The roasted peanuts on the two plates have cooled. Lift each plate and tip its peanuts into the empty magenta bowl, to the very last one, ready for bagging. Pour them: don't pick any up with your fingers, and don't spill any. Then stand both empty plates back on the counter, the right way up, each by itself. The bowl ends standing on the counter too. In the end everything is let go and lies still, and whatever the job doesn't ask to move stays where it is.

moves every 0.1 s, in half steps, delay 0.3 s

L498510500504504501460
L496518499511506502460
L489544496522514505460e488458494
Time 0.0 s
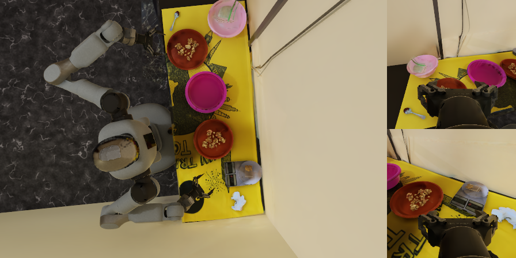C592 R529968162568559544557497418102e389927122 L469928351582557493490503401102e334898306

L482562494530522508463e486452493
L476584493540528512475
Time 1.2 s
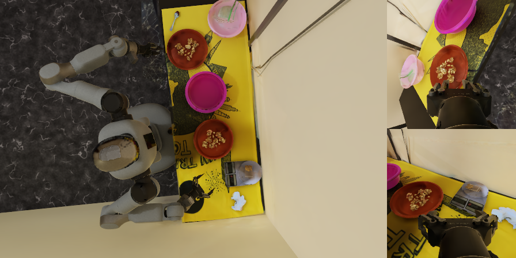C592 R529968162568559544557497418102e389927122 L458971352569572509437565457037e331888302

L513512495513510501500
L508504500506504501500
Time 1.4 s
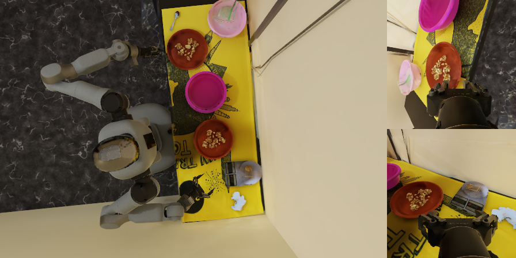C592 R529968162568559544557497418102e389927122 L458978352567573513432568473037e331889303

L503502495
L503500497
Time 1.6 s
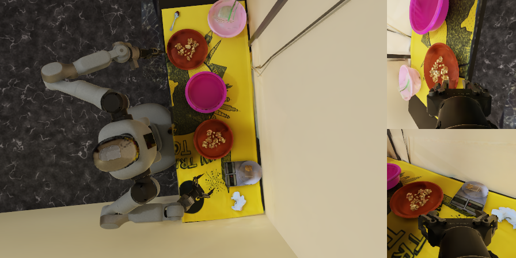C592 R529968162568559544557497418102e389927122 L459980351567573515429568482037e332889304

hold
hold
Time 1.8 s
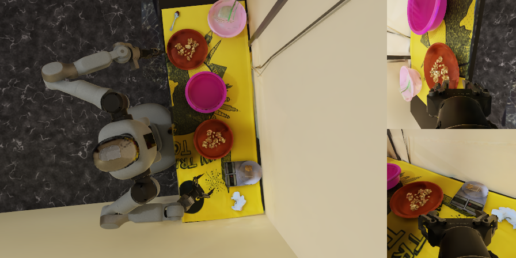C592 R529968162568559544557497418102e389927122 L459980351566573515429568484037e332889304

hold
hold
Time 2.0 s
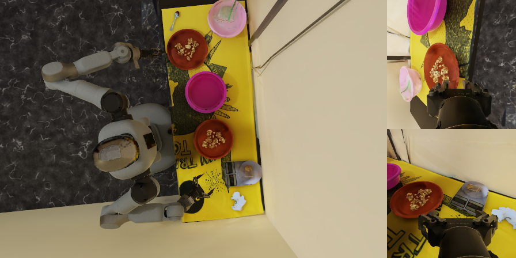C592 R529968162568559544557497418102e389927122 L459980351566573515429568484037e332890305

hold
L521534501
L538568506
L545572508
L542562513
L536536513502500500495
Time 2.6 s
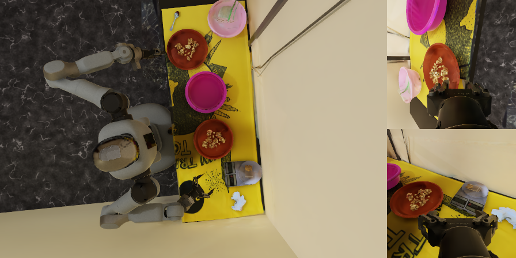C592 R529968162568559544557497418102e389927122 L463984351567573515429568484037e334892308

L525520511502500500495
L512514506500500500482
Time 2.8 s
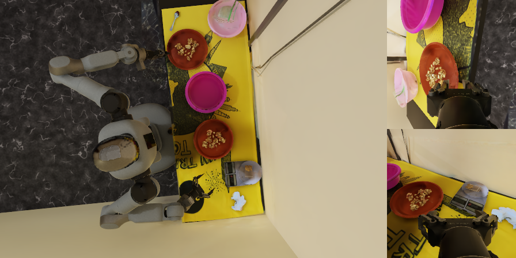C592 R529968162568559544557497418102e389927122 L467991352567573515429568483037e338897314

L500514502500500500484
L492512502500500500472
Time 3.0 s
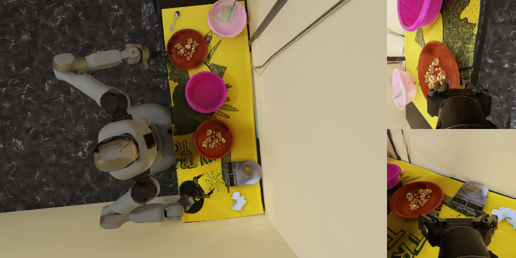C592 R529968162568559544557497418102e389927122 L471994353567573515429568484035e341899318

L494508501500500500480
L494504501500500500490
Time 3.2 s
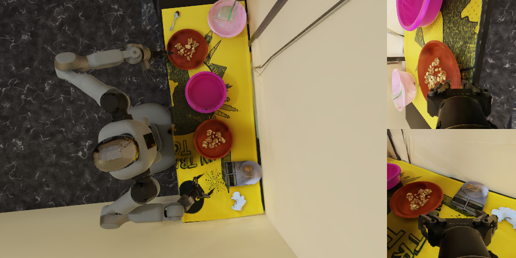C592 R529968162568559544557497418102e389927122 L472995353567573515429569484025e342900319

L496504501500500500492
L496490501500500500492
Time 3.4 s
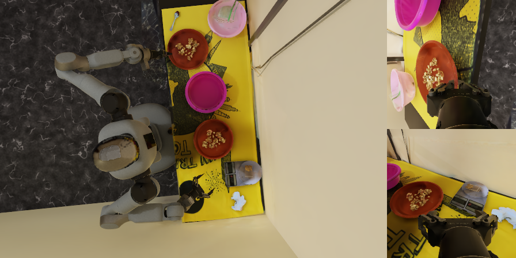C592 R529968162568559544557497418102e389927122 L471996353567573515429569484010e342900319

L494476501500502500492
L491438498500508500492
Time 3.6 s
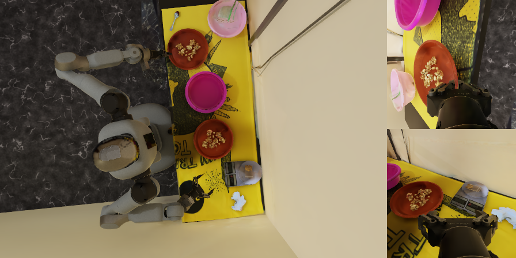C592 R529968162568559544557497418102e389927122 L471996353567573515429569484009e342900319

L488408494500512500492
L492386481502524498492
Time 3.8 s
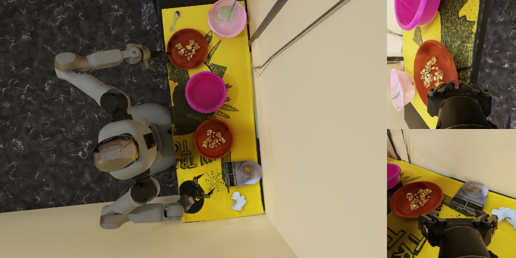C592 R529968162568559544557497418102e389927122 L471996353567573514429568484009e342899318

L490380465502532498492
L496402444504536499492
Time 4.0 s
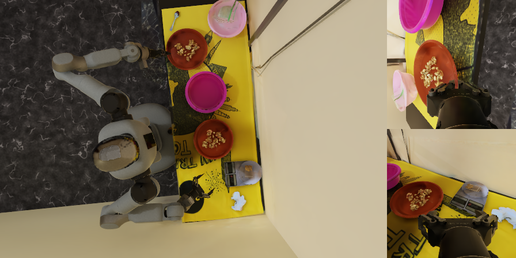C592 R529968162568559544557497418102e389927122 L469989352567574512428568486009e340896317

L502424426504538499492
L510452391498542500492
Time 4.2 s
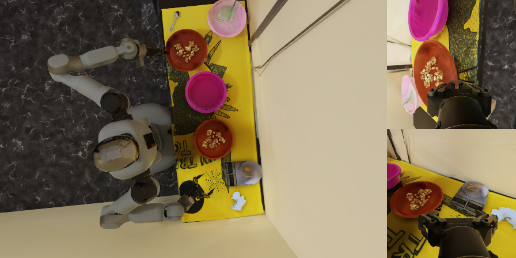C592 R529968162568559544557497418102e389927122 L468978349568573505427568493009e337892314

L515470374496546501492
L519484356494550501492
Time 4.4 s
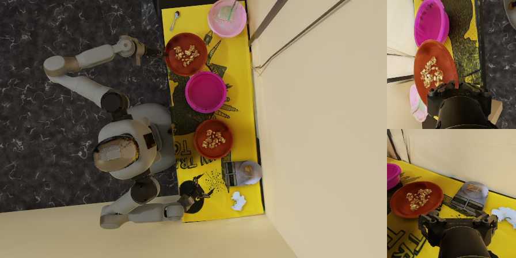C592 R529968162568559544557497418102e389927122 L468969343568573497427568503009e336888312

L521490358492548502492
L521498356489548505492
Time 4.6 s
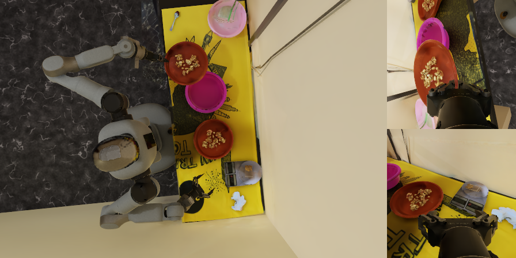C592 R529968162568559544557497418102e389927122 L469965332566573486428568514009e336885313

L519502354489548505492
L517506373491540506492
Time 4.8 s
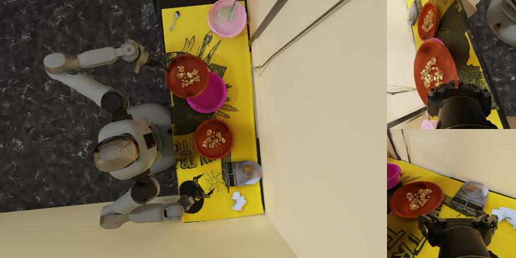C592 R529968162568559544557497418102e389927122 L471963317562573473431568524009e338884318

L516504390493534506492
L512502428495522503492
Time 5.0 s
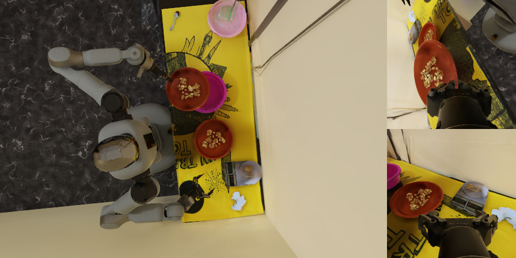C592 R529968162568559544557497418102e389927122 L474963303555573460435568533009e344884325

L506502454496512501492
L504502481
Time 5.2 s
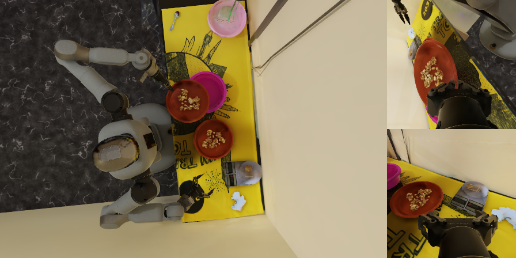C592 R529968162568559544557497418102e389927122 L475964290548573451438568540009e351883334

L502500491
hold
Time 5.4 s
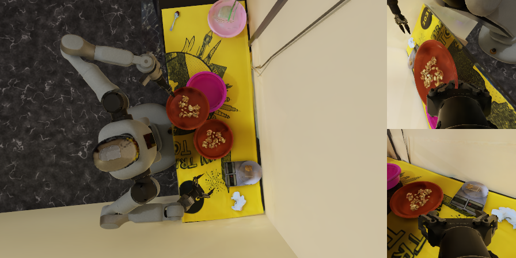C592 R529968162568559544557497418102e389927122 L476964284543573446440567543009e357883339

hold
hold
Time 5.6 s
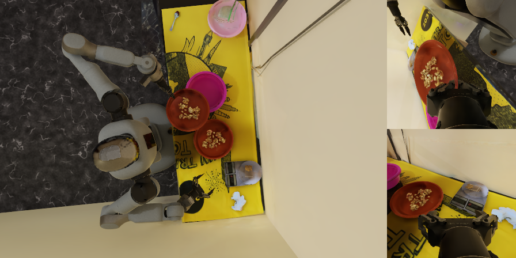C592 R529968162568559544557497418102e389927122 L476965282542572446440568543009e358883340

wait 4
L501496496497496505492
L502494489494492508492
L503486479485484514492
L504482470478474521492
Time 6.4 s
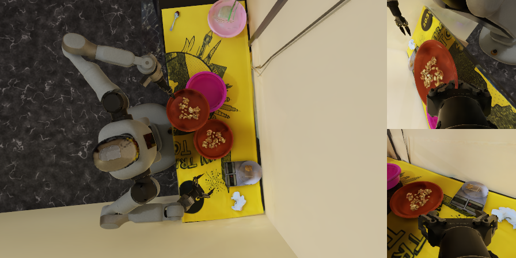C592 R529968162568559544557497418102e389927122 L476965282543572445440568542009e359883341

L508478470475472526492
L509474469473472527492
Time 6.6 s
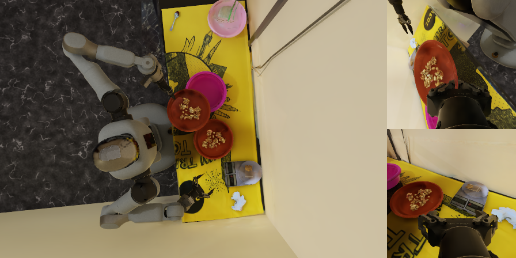C592 R529968162568559544557497418102e389927122 L477964280542571444436567537009e360882341

L516472478473472527492e517508513
L518470482473472525492e517510511
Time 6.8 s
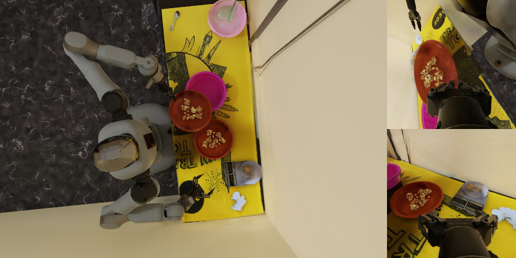C592 R529968162568559544557497418102e389927122 L478961277542570442427564524009e361882342

L522470489473472525492
L521470495471474527492
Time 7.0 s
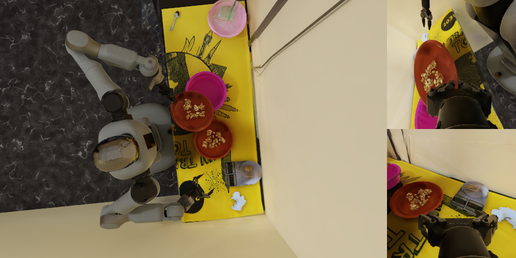C592 R529968162568559544557497418102e389927122 L479959274542568440419558509009e363882344

L530466506467474528492
L534464513464472531492
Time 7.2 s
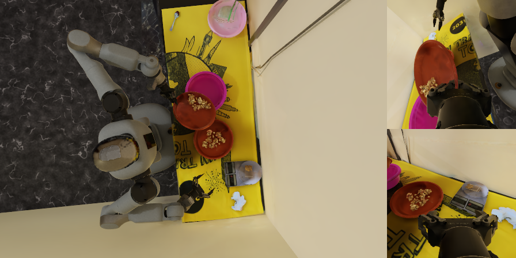C592 R529968162568559544557497418102e389927122 L481955272542565437414550495009e365883345

L539462526460472533492
L539460536458474534492
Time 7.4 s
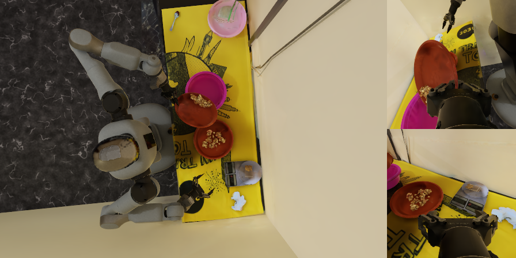C592 R529968162568559544557497418102e389927122 L483952271541562433410539481009e367883347

L542464552458476532492
L542464560456480532492
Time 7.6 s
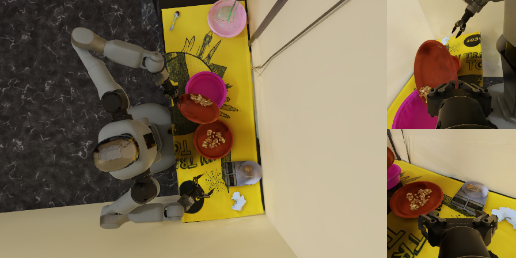C592 R529968162568559544557497418102e389927122 L486947271541557429409525467009e370883348

L539468573455482535492
L539470581454484533492
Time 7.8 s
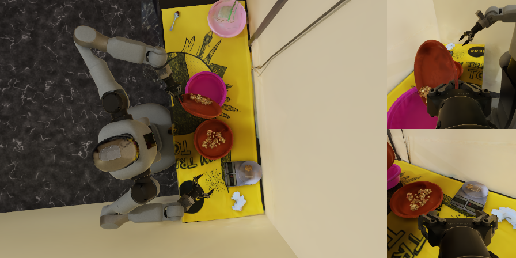C592 R529968162568559544557497418102e389927122 L490943274541550423410507457009e373883350

L537480582459488530492
L530492579463492529492
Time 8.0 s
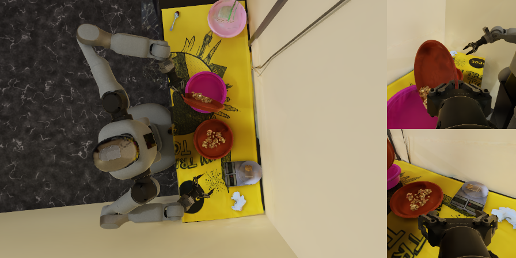C592 R529968162568559544557497418102e389927122 L493939279540541418413488452009e378882352

L522500561474496520492
L514506546484496512492
